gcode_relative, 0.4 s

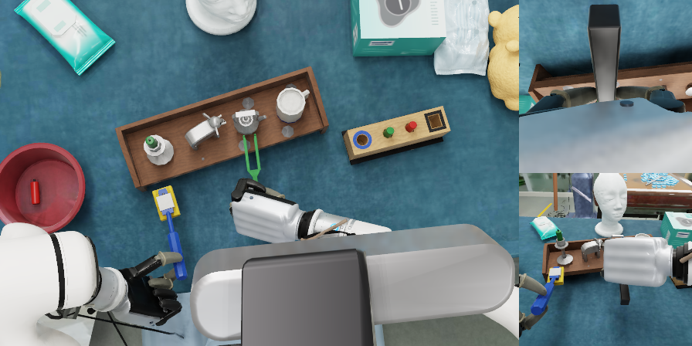R 329 -27 127, 59 -1 -81, 1 100 -1, 17, tips -6 79 129, -6 122 136, -13 89 82, -31 89 77, -50 95 73. L 227 112 163, 49 -82 -30, -48 4 -88, 17, tips -6 74 128, -5 117 135, 6 83 82, 24 84 76, 43 90 74. Camera 210 -16 1111, 15 -2 -99, -12 -99 0

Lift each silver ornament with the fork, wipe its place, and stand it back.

T1 G91 G1 X22.2 Y0.2 Z-0.1 A0.1 B0.1 C0.0 S0.0
T2 G91 G1 X0.0 Y0.0 Z0.0 A0.0 B0.0 C0.0 S0.0
